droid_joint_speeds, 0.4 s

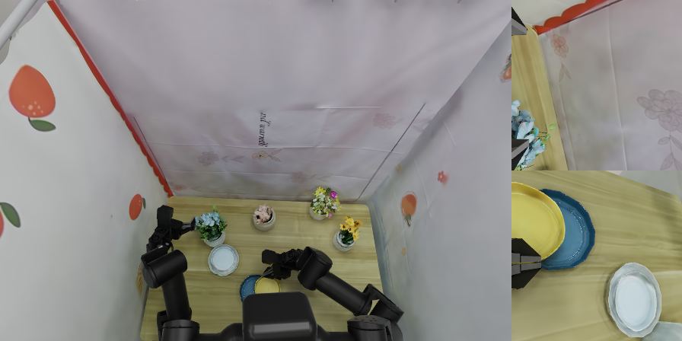R joints -15 -34 51 -119 7 55 59, 259 -12 57, -17 57 -81, 98 -1 -20, 2. L joints -3 10 15 -134 -29 71 -58, 465 331 247, 80 -21 -56, -27 -96 -1, 107. Camera 59 47 1329, 49 -1 -87, -1 -100 1

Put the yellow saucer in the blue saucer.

[-0.04, 0.21, 0.14, 0.09, 0.08, 0.11, -0.08, 1.00, 0.00, 0.00, 0.00, 0.00, 0.00, 0.00, 0.00, 0.00]
